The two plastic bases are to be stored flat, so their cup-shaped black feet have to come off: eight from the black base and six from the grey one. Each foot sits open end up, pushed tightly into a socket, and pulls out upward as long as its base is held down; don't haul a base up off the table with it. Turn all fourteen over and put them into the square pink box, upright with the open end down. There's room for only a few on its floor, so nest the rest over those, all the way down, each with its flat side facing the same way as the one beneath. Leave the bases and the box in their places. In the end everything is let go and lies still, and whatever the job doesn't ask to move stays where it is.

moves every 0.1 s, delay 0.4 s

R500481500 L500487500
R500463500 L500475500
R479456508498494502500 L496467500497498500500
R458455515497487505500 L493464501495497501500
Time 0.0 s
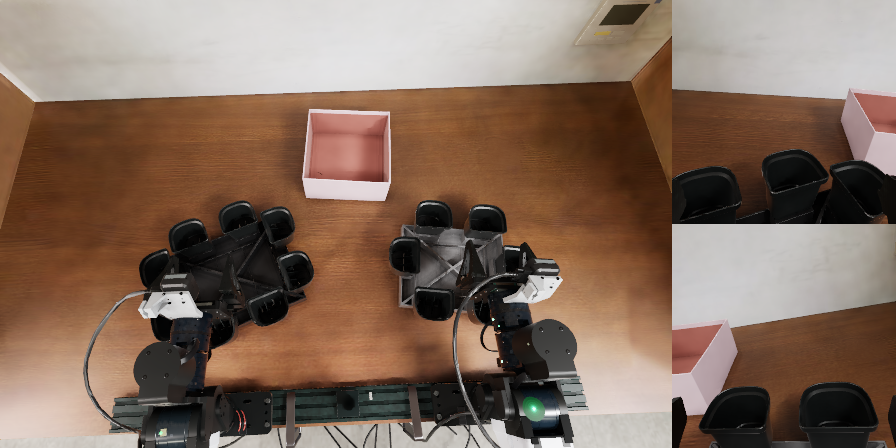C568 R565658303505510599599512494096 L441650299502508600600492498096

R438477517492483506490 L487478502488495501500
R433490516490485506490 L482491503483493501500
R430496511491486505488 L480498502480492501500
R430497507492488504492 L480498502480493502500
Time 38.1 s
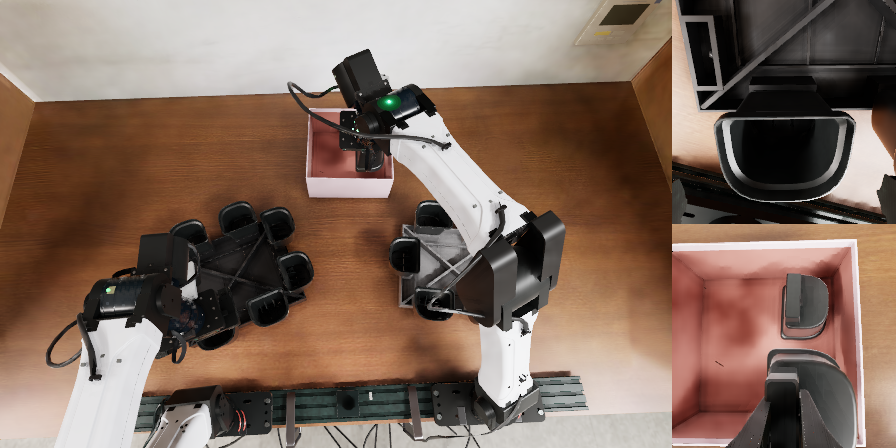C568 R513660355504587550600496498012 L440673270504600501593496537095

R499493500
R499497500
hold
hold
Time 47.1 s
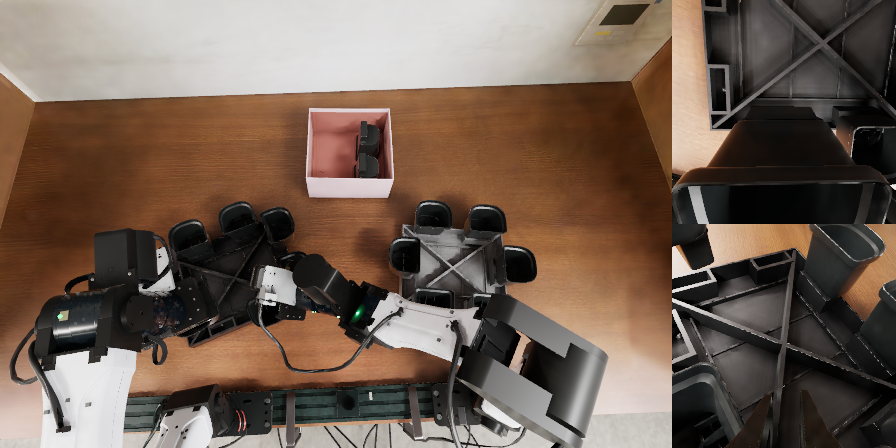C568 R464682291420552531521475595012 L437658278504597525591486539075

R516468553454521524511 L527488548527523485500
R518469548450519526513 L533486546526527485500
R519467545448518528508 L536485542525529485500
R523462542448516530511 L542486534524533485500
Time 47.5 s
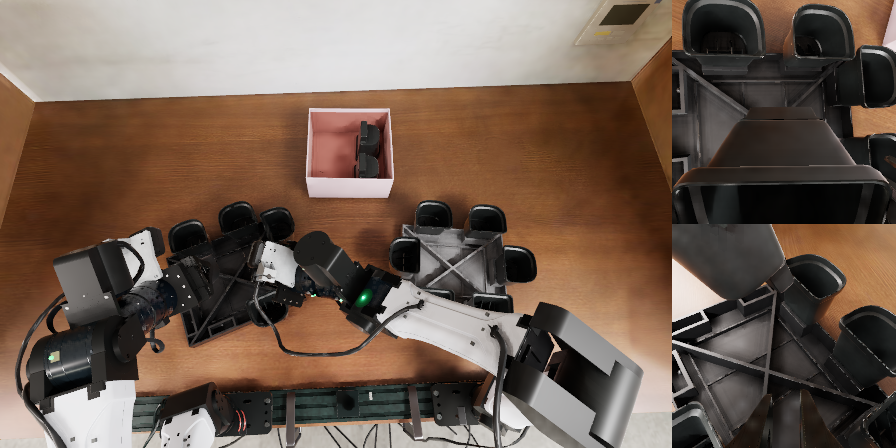C568 R465668297419549532530488595015 L437652293513580558591467525075

R525458540448514531508 L547486528524536486500
R527457537447512531511 L552486519525538487500
R529457535447511531508 L554489512524540488500
R532457532446508530509 L560494503521541490500
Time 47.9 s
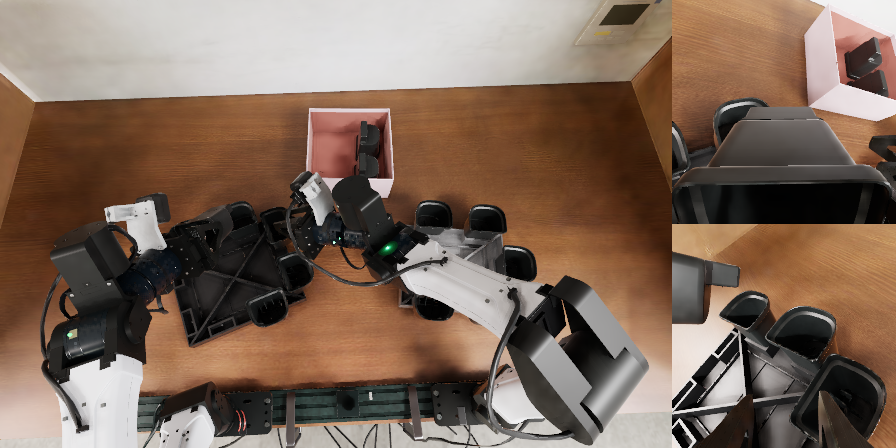C568 R473662313416544532550539577032 L444645311534555576590456492075

R536458530445506529505 L563499498520541491500
R536464523446504527500 L566504496515536493500
R535471516448502525500 L565509498509530494500
R510481497462499517500 L555510501502520495500
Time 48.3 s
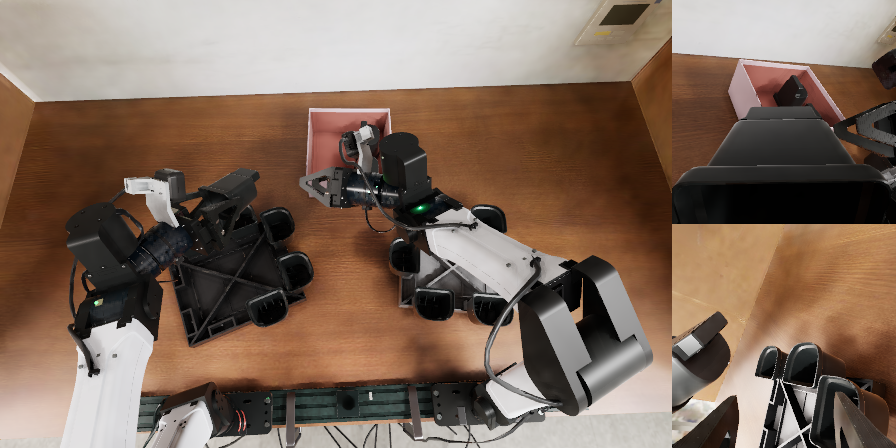C568 R483651326411534530543583535046 L455638322561527575577459452075

R487487484475497510500 L544511504498512496500
R480488482488496506500 L526507503497506497500
R484489486494497504500 L512504503497503498500
R494491492497499502500 L504501502
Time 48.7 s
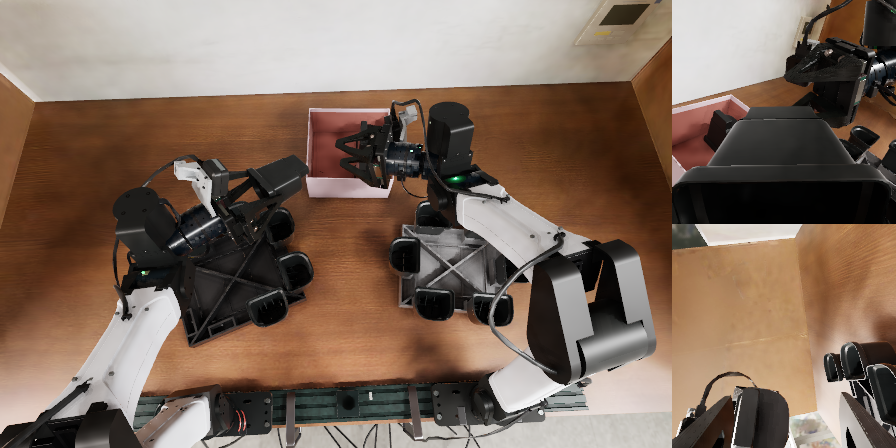C568 R497641336406524526520597484050 L475636324583509555555472422075

R496491494 L504500501
R496491494 L505500501
R496491494 L505500500500503500500
R497491494 L505499500501503500500
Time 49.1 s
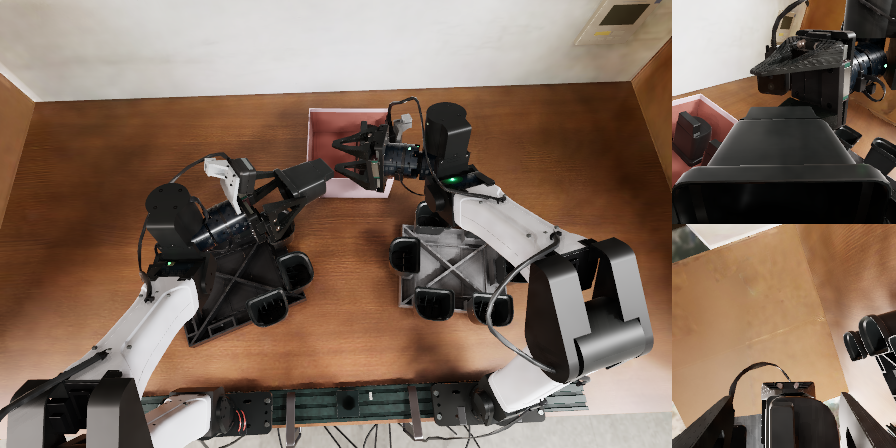C568 R494639334405522521515594469050 L483639325586508550550469419075

R498491496 L503496500501503500500
R499492497 L502497500
R500494499 L502498499
R500497499 L501500498
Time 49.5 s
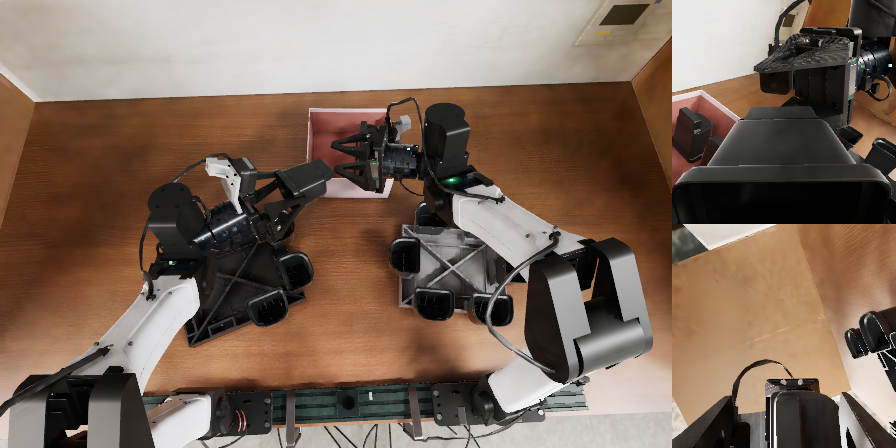C568 R493639333404522520514593467050 L483640325586509550550468420075

hold
hold
hold
hold
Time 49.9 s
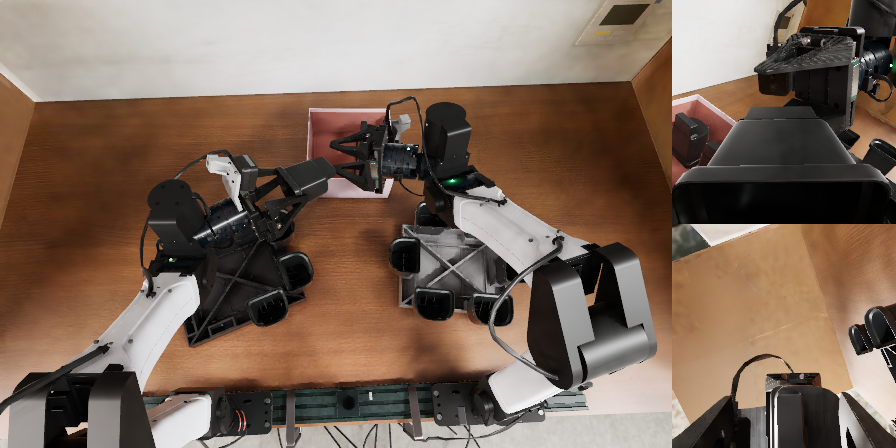C568 R493637332404521520514594468050 L484638326587508549549469418075

hold
hold
R493500494500499502500
R486500487500499504500
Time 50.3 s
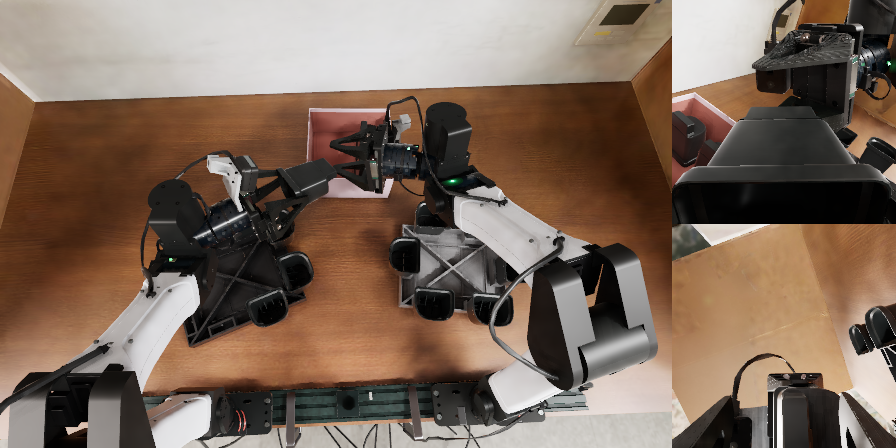C568 R493636332404521520514594468050 L484639325587508548548468418075

R485503487497499503483
R489506492495501501482
R496504500496502500491
R499502503497502499500
R500501503
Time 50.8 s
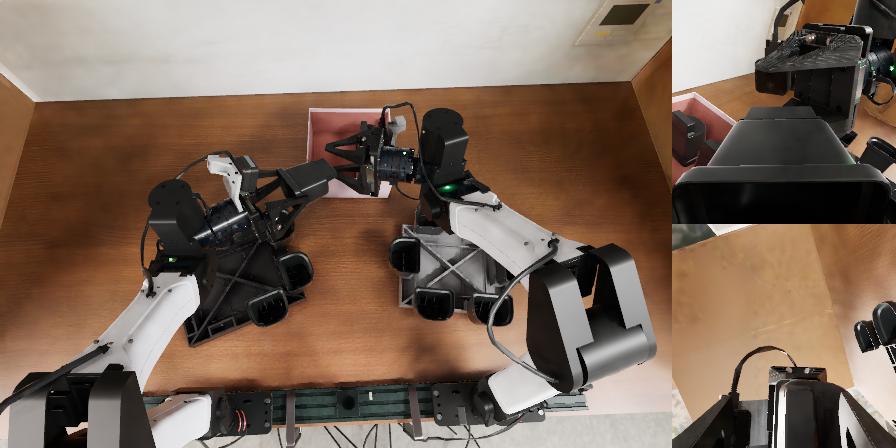C568 R490636329403517518512595472045 L484639325587509548548468418075

R500501503
R500500503
R500499503
R500499503
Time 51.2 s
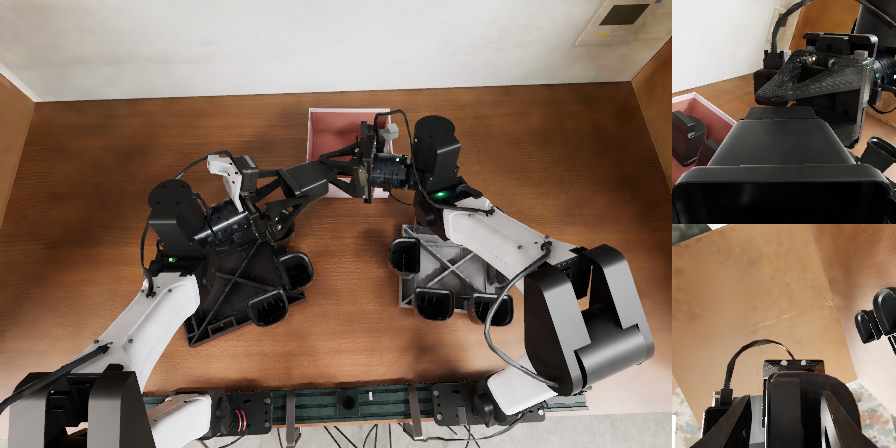C568 R488637327403517517511594469032 L484639325587509548548468418075

R500498503
R500497502
R500497502
R500497502
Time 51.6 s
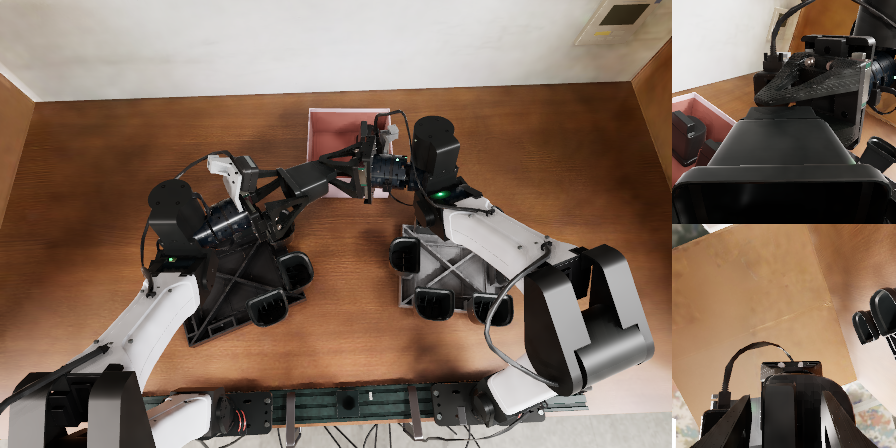C568 R488637328403518517512594468032 L484639325587509548548468418075

R500497502
R499497501
R499497501
R500497501
R500498501
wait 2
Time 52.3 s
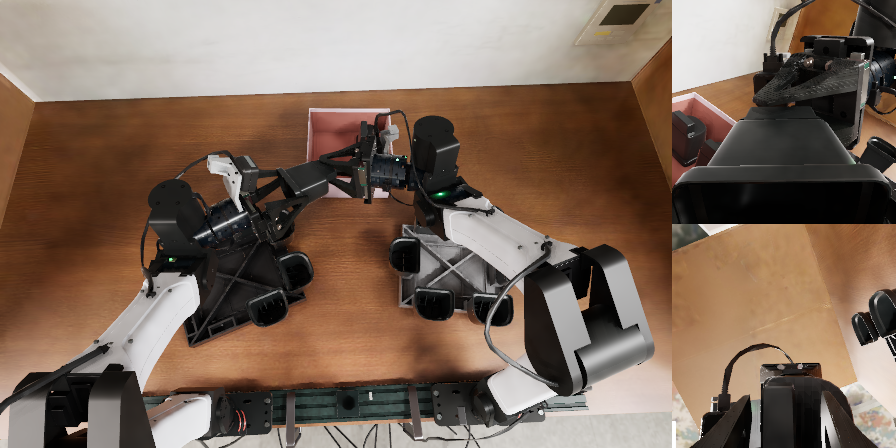C568 R488637328403519518512594467032 L484639325587509548548468418075

hold
hold
R500500500500500500468
R500500500500500500468
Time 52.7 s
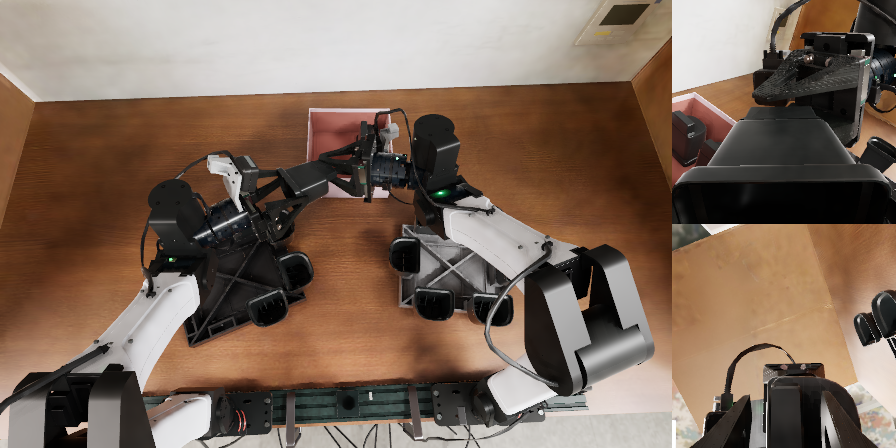C568 R488637328403518518512594468032 L484639325587509548548468418075

R500500500500500501489
R500501500500500500489
R500501500500500500489
L500501500501500500514
L500501500501500500514
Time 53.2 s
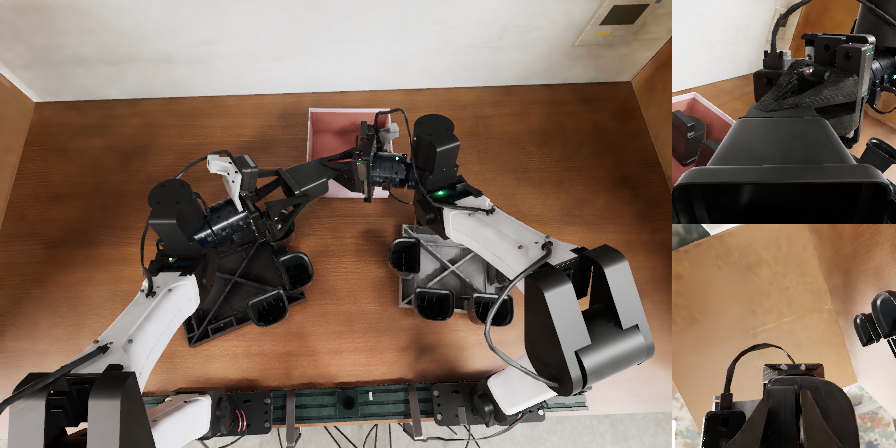C568 R488637328403518518512594468013 L484639325587509548548468419075

L500501499501500500509
L500502499
L500503499
L500503499
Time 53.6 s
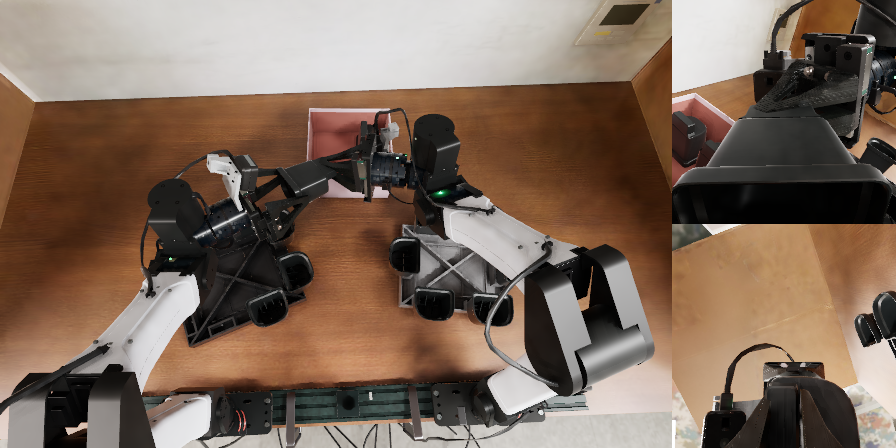C568 R488636328403518518512594468012 L484638325587508548548468418084

R510497513503503498490 L487505490496497500507
R520492527505506497490 L474506480493495500507
R519485533512512489490 L463517473482486499490
R516481535518516481490 L459526473474480498488
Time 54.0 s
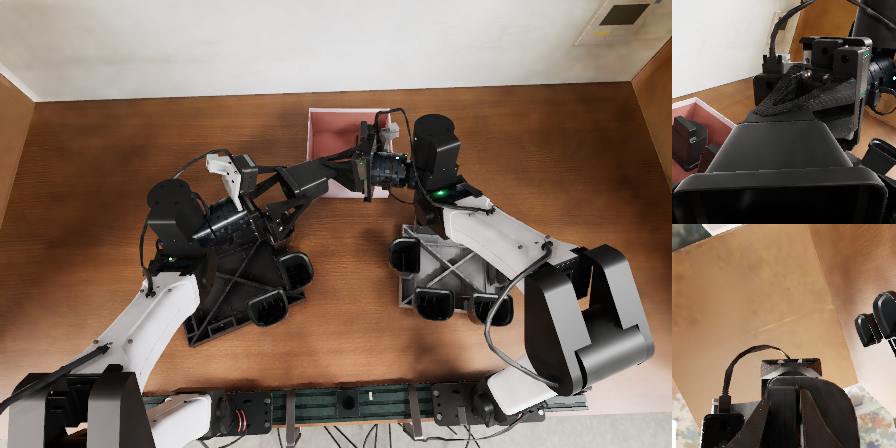C568 R488636328403518518511594468012 L484638325587508548548470418088

R514483533524517473490 L459538471468474498488
R515478535530516469490 L456545472465471499488
R514488542530514464490 L455548473465469501488
R515504549526513460490 L454550475465468502488
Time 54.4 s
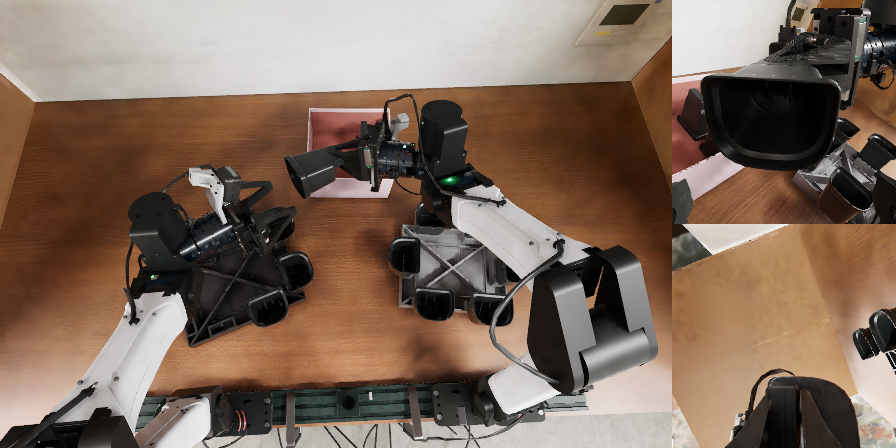C568 R492636335407526525516592465012 L476641319583515554555459427086

R515513554524510456490 L453547479465468503488
R516525557521509453490 L451545482465469504488
R516530556519507450490 L449540483465470506488
R517527555519505449490 L448533485467471508488
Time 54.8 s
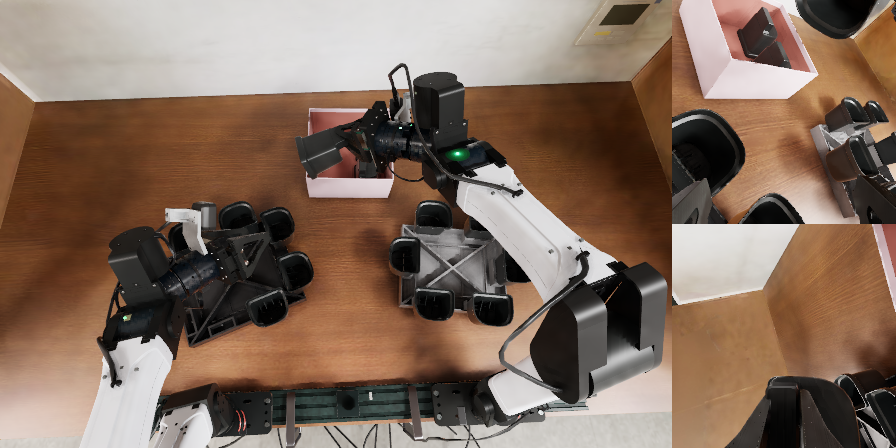C568 R494634344424547544541588477012 L463655308566539564570437467068

R519525550517503447490 L447527483468472509488
R521526545515502446490 L447526479467473510488
R523526535512501447490 L452522478470476510488
R524526528509500449490 L456519477472479510488
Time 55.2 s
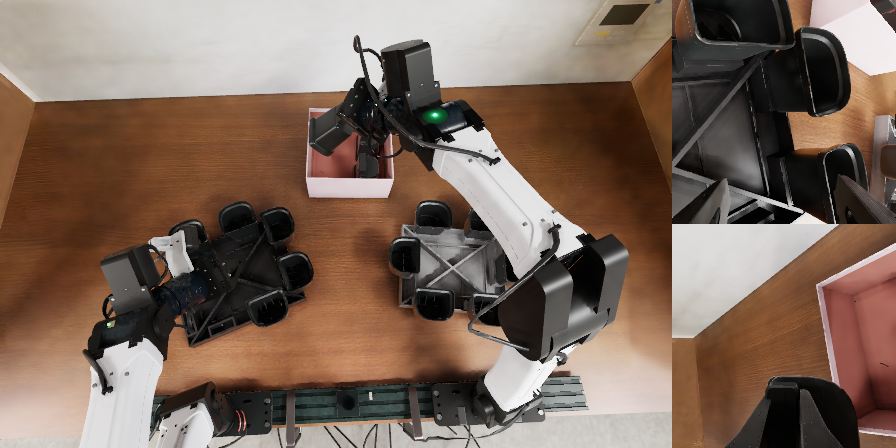C568 R497642360453566558574565486012 L449671300545568558576436515050

R521531517506500462490 L468520484481484508488
R517534510504500474490 L478523491488489507488
R512530504501501484490 L487517495493493504488
R510529498497501488490 L493513493494495502492
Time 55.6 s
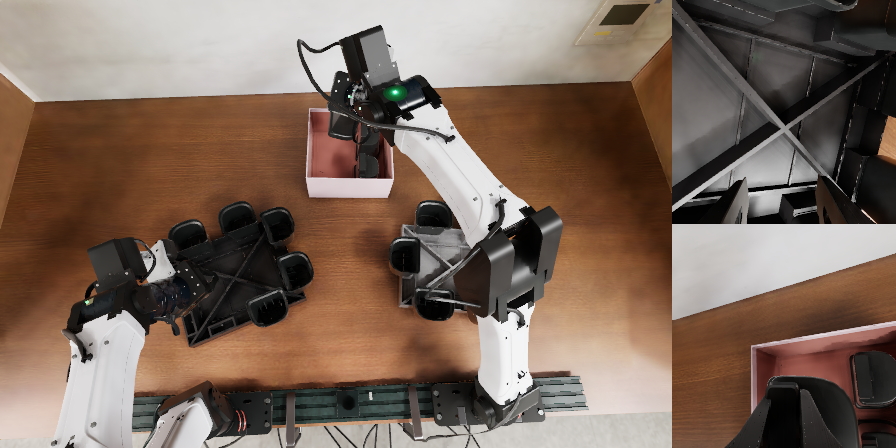C568 R503650373489573568597523491012 L436680292527588539572455552032

R505521498497500492490 L497510492495496500500
R503520498497500494490 L498508493496496500500
R502520497497499495490 L499508493496497499500
R501521497496499495490 L499508493496497499500
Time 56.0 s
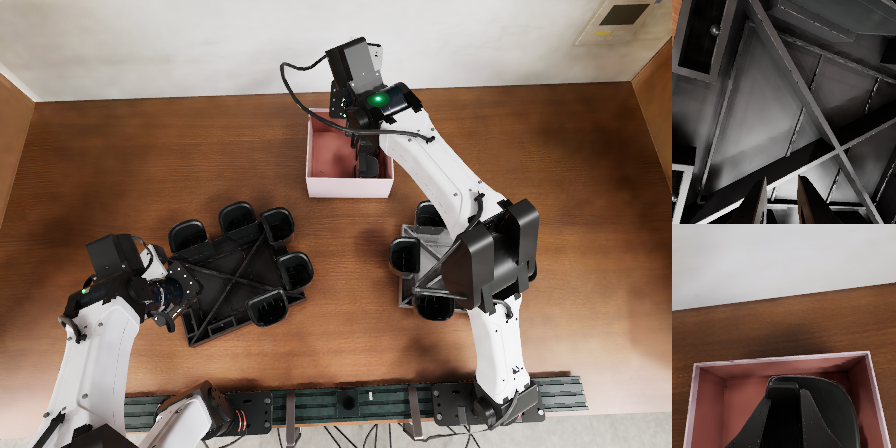C568 R509656377505569572600501492012 L429684291518593532570465562014

R501517497497499496490 L499506494497497499500
R500511499498500497490 L499504496498498500500
R501511499 L499502498
R501507500
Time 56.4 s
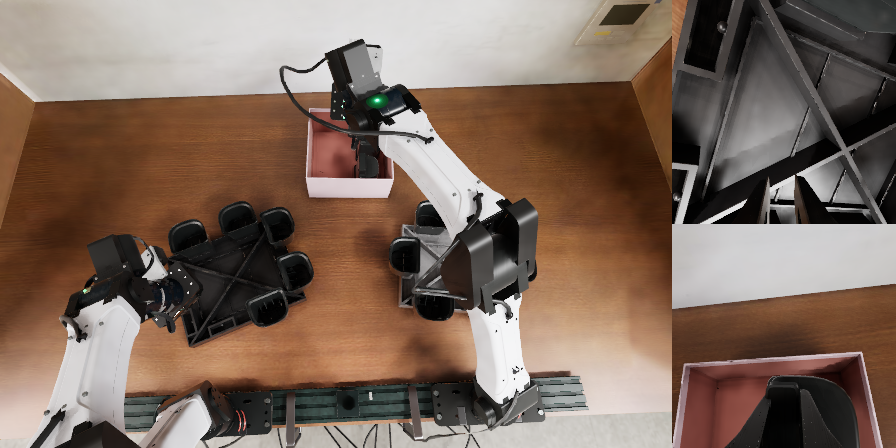C568 R510657377508569572600498491012 L429685290517594531570466563013

R501504500
R500502500
R500502500
hold
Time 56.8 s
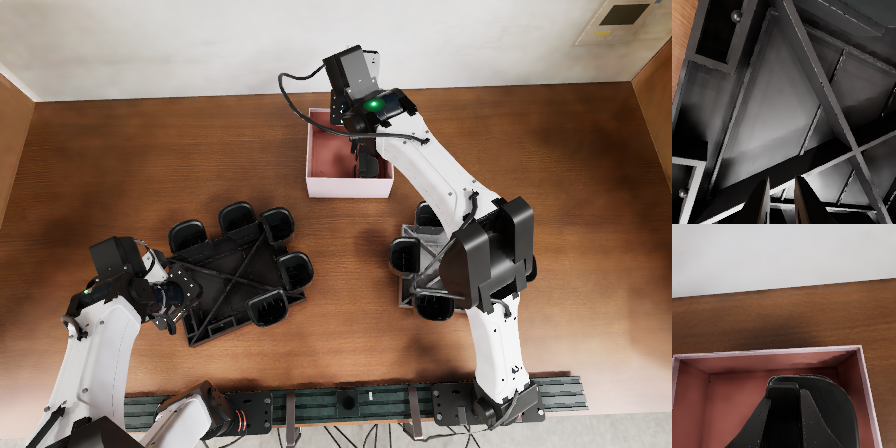C568 R510660376509570571600495492012 L429686289517594529568468565013

hold
R500498500
R500498500
R500498500
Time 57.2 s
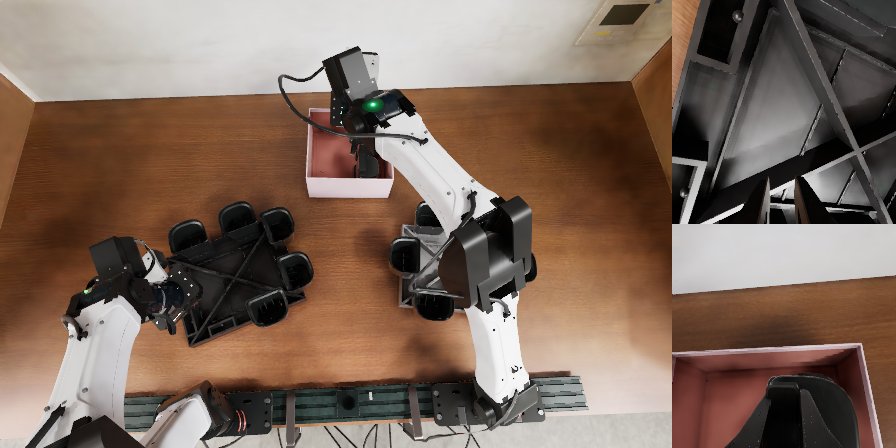C568 R510661376510570570600494492012 L429686289517594529568468566013

R500498500
R500498500
R500498500
hold
R500498500
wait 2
R502498503
R504497505500500501490
R505496507
R506495509500500502490
R505493512501499503490
R507493514501499503490
R507494514501499503490
R506495512501499503490
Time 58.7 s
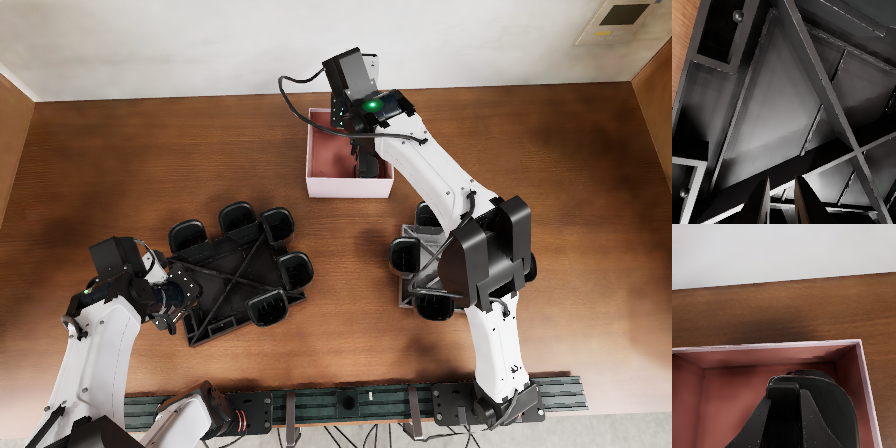C568 R510661376510571570599494492012 L429686289517594529568468566013

R505496511500498503490
R505495512500498503490
R506495513500498503490
R507496513500498503490
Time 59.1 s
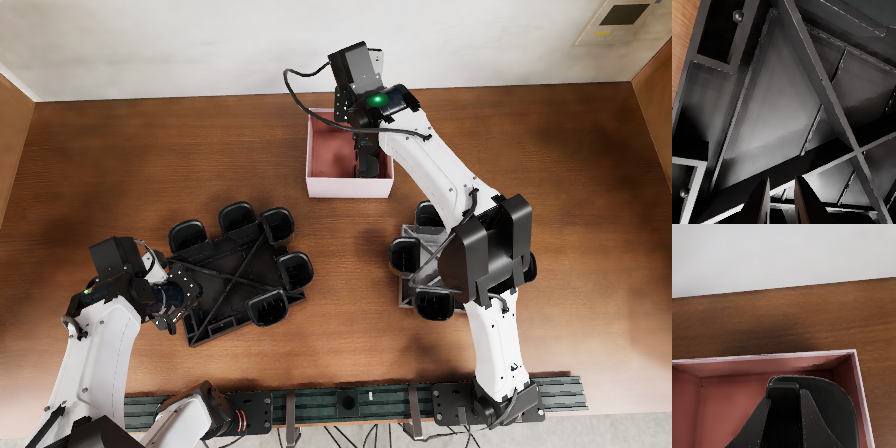C568 R512661378510571570599495491012 L429686289517594529568468566013

R507497512500497502490
R505497510500497502490
R503499507500498502490
R502501505
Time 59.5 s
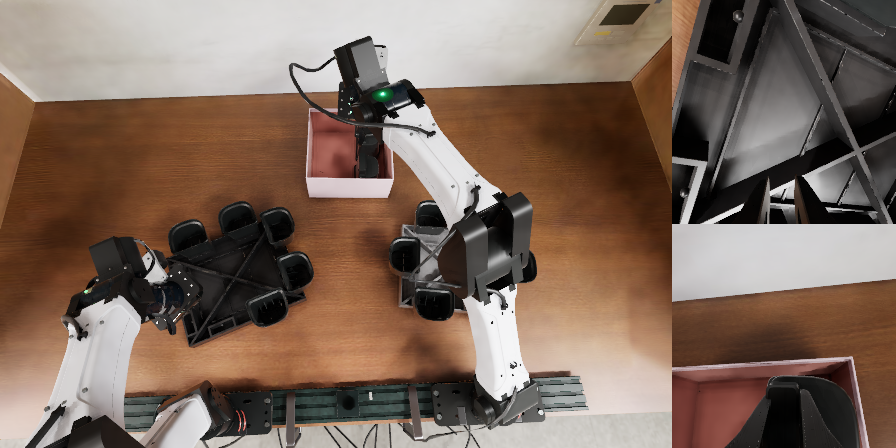C568 R514661380508572569600496492012 L429686289517594529568468566013

R501503504500498501490
R502507503
R503510501498498501490
R503511500
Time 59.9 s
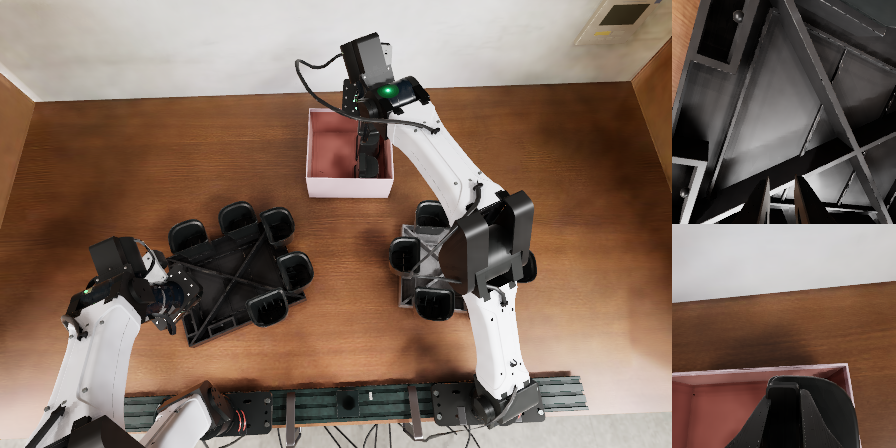C568 R515661381508572569600497492012 L429686289517594529568468566013

R503507499500499501490
R503507499502499502490
R504507497
R503496498502499502490
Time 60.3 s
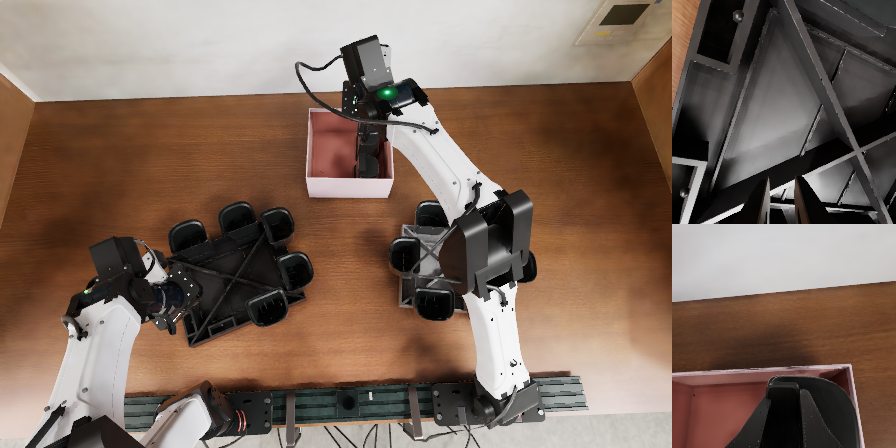C568 R515662382507572569600497493012 L429686289517594529568468566013

R502486500504499503490
R502483502505499503490
R503485501504499503490
R503483501503499503490
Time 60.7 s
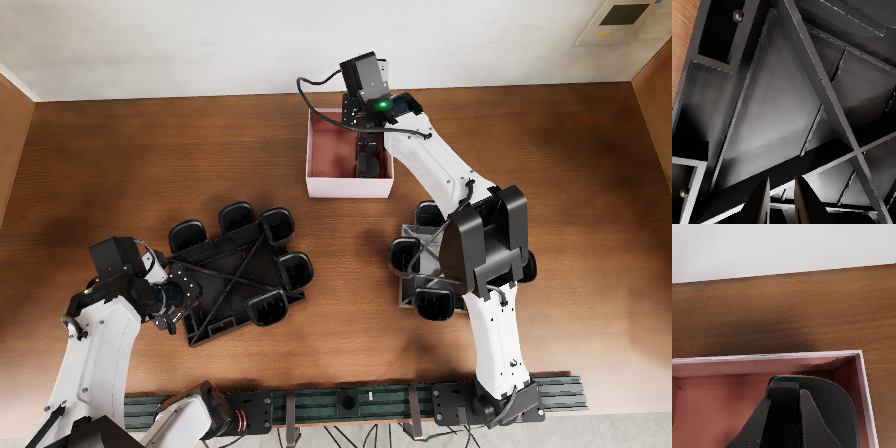C568 R515671381508574567600496493012 L429686289517594529568468566013

R502483501503499502490
R502484501503499502490
R502487501503499502490
R502490501503499502490
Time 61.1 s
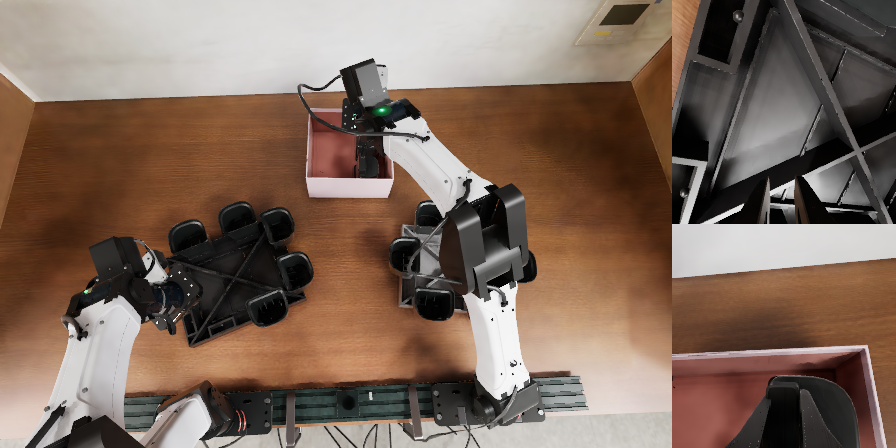C568 R515674381507573568600496493012 L429686289517594529568468566013

R502491501502499502490
R502492501
R501493502
R501496501
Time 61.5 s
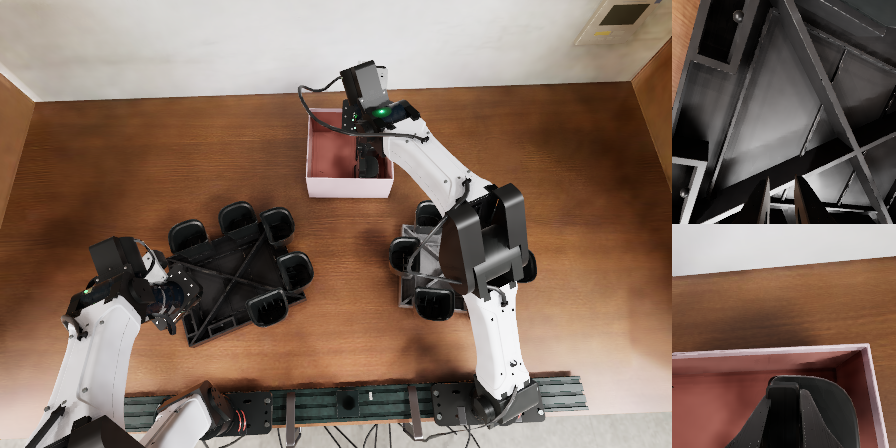C568 R515675381507573568600496493012 L429686289517594529568468566013

R501497501
R502499501500499501490
R502499502
R501501502
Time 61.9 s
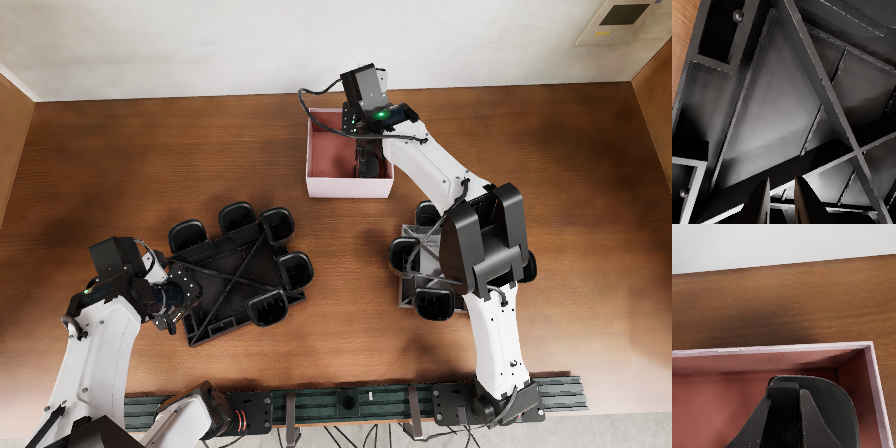C568 R515676381507573568600497493012 L429686289517594529568468566013

R501504502
R501508502
R502511501498499500490
R502512500
R500512501
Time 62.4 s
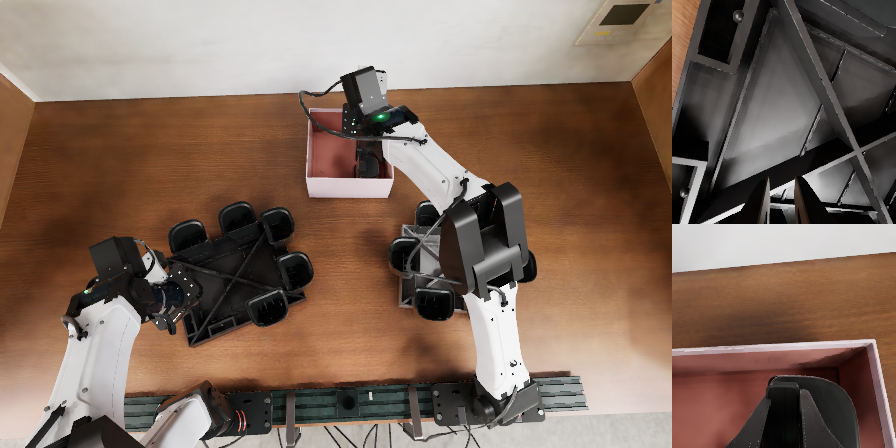C568 R515677381507573568600497493012 L429686289517594529568468566013

R499513501499499500490
R499514501
R498513500500499500490
R499513499
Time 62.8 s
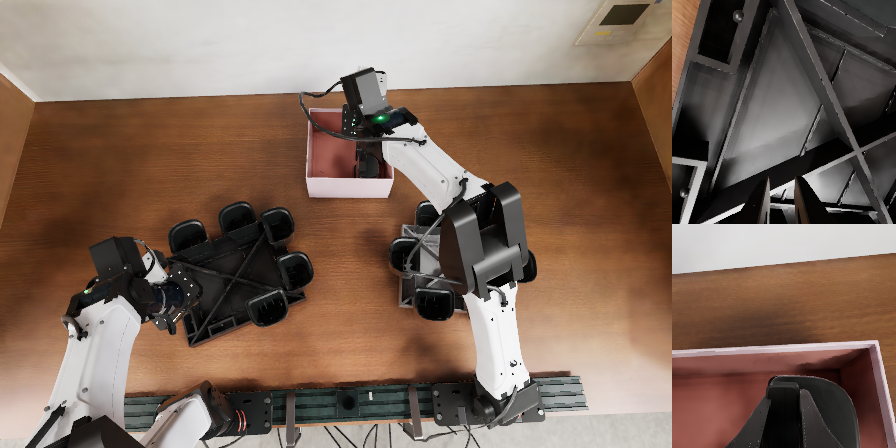C568 R515678381507572569600497493012 L429686289517594529568468566013

R499511499
R499509499
R499508500
R499508500
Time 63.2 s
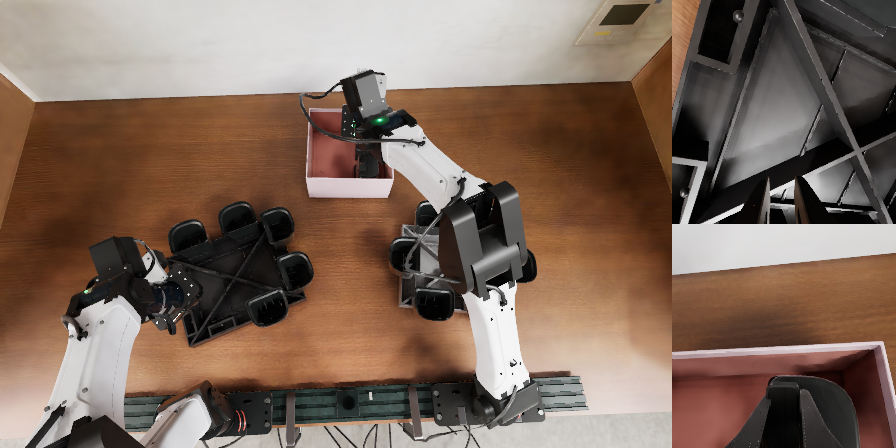C568 R515679382507572569600498493012 L429686289517594529568468566013

R499508499
R499506499
R499503499
hold
hold
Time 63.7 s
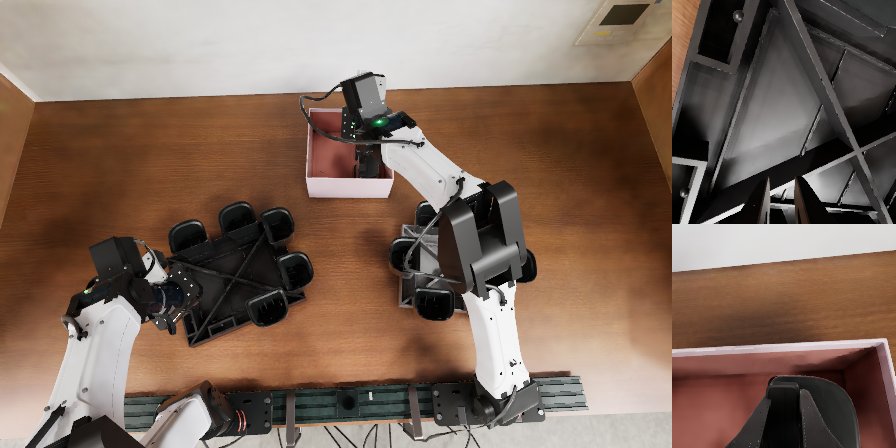C568 R515680382507572569600497493012 L429686289517594529568468566013

hold
R499500500500499501529
R499500500500499501529
R499500500500499501520
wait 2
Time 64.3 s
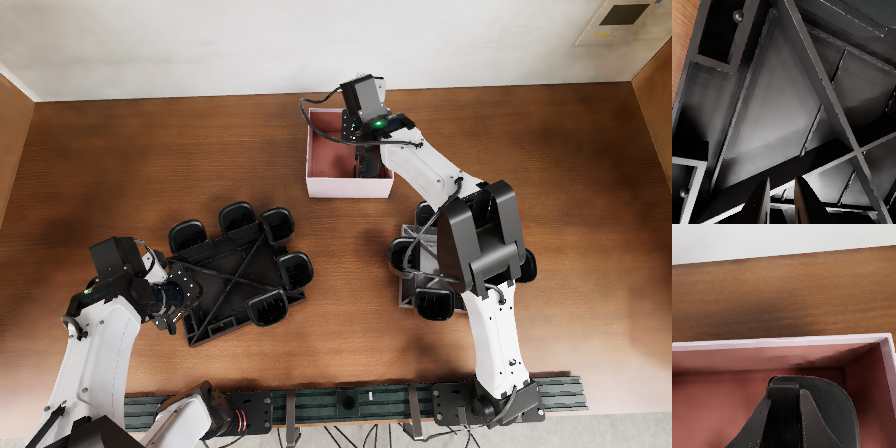C568 R515682381507572569600497493016 L429686289517594529568468566013

hold
R500458503504501502500
R500418505508501504500
R490404495507494502500
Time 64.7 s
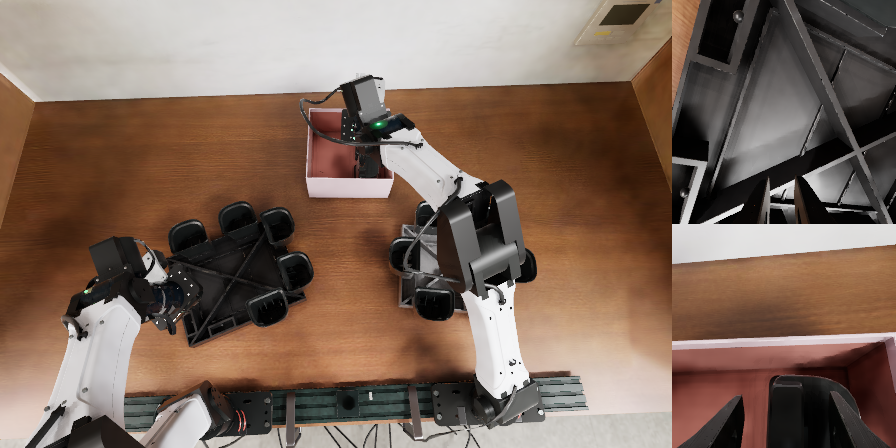C568 R514682381506572569600497494040 L429686289517594529568468566013

R479397487508487501500
R469429460501475494510
R460462440495465488510
R461484426492458484513
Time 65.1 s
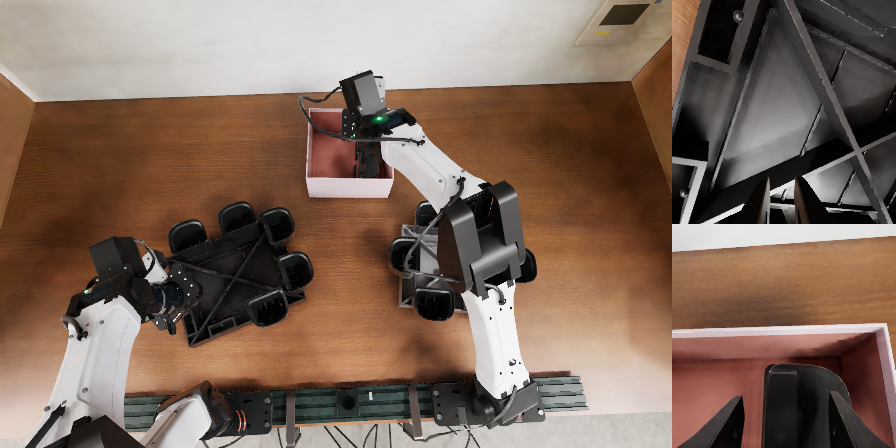C568 R515678379507575566600495495040 L429686289517594529568468566013

R464494422491455483509
R468492423492454485512
R469486424494454488509
R467484425495454490513
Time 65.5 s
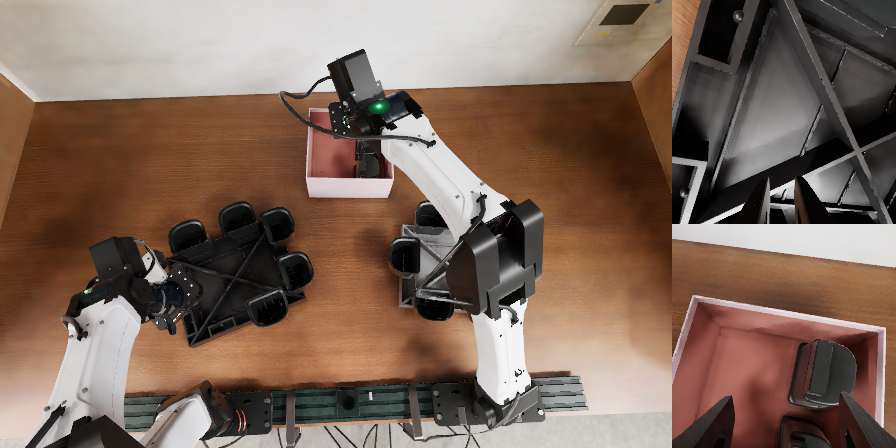C568 R507663366497578563597488520051 L429686289517594529568468566013

R466486424495454491509
R464489425495454492512
R463490425495455493509
R460492429494457495513
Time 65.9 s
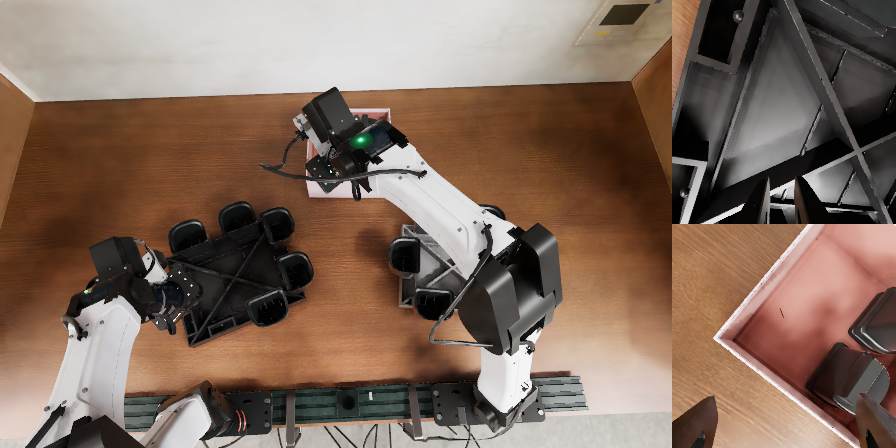C568 R499665340486588546574479564068 L429686289517594529568468566013

R457495431494458495509
R457493431494459496508
R456493431494459497505
R465499432493462496500
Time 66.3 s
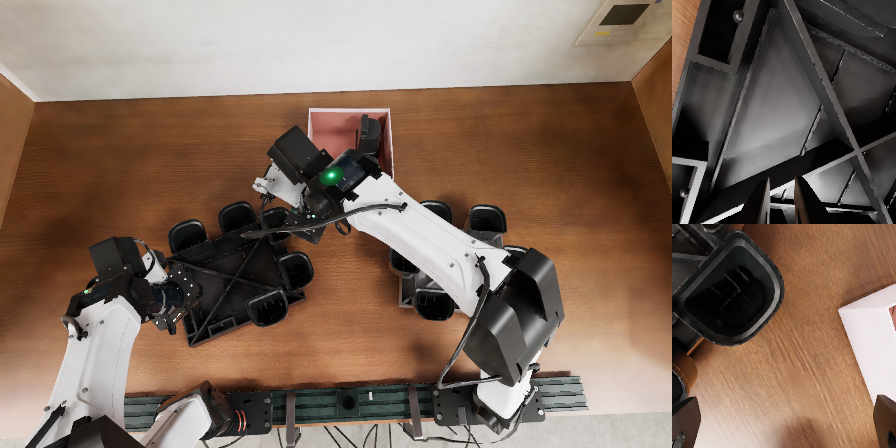C568 R488666317479594527533481592085 L429686289517594529568468566013

R472503434493464496500
R483511454494475497500
R490518472496483499500
R496513489497492500500
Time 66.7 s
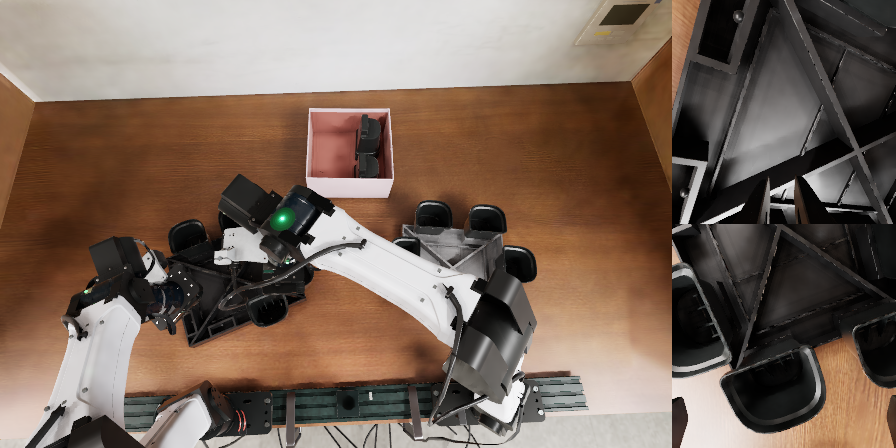C568 R477667294480598508489489599095 L429686289517594529568468566013

R500509495498496499500
R500504498
R500502498
R500503498
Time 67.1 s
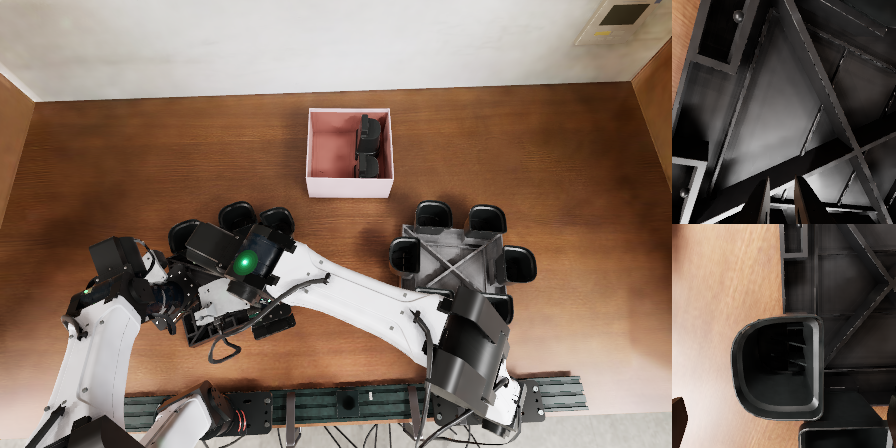C568 R471671281483599498463495593095 L429686289517594529568468566013

R500503498
R500502499
R500502499
hold
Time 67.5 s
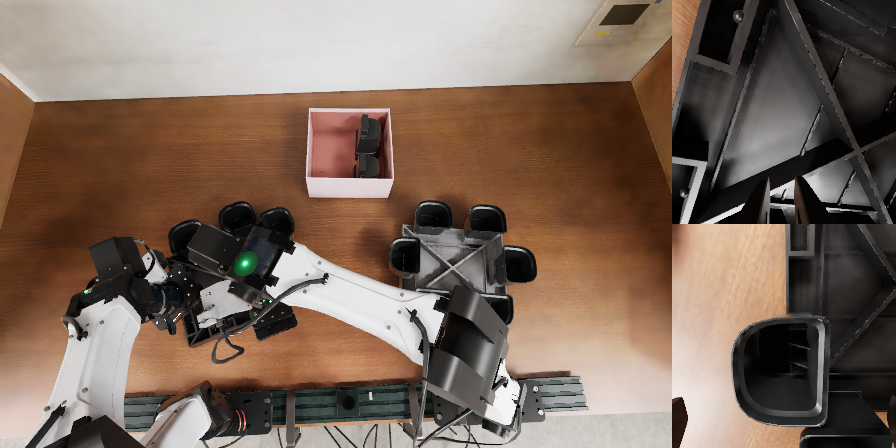C568 R471672281483599497461496592095 L429686289517594529568468566013

hold
hold
hold
R501505500 L500507499
